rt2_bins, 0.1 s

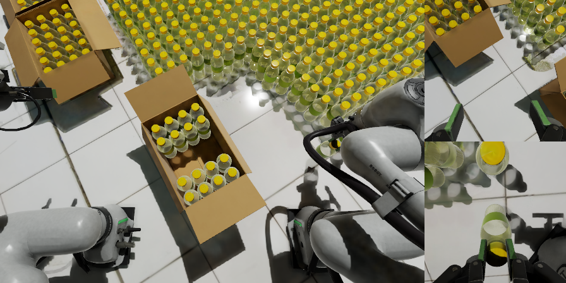R 268 -424 199, 0 -1 -100, -87 -50 1, 30. L 349 446 403, 48 1 -88, 1 -100 0, 91. Camera 59 -45 929, 28 4 -96, 1 -100 -4

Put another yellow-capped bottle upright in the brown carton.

0 127 144 139 128 128 128 255 128 128 128 128 128 128 0
